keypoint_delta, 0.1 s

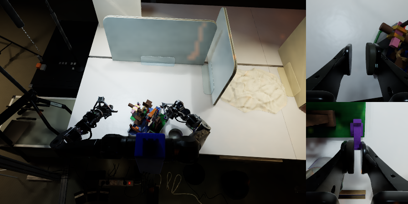R 122 1186 543, -21 97 14, 53 -1 85, 9. L -264 1039 530, 21 72 66, 98 -17 -13, 21. Camera 1278, 1 88 48, 100 -1 0

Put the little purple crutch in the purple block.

R500504500505500505495500489 L500500500505499499496501501
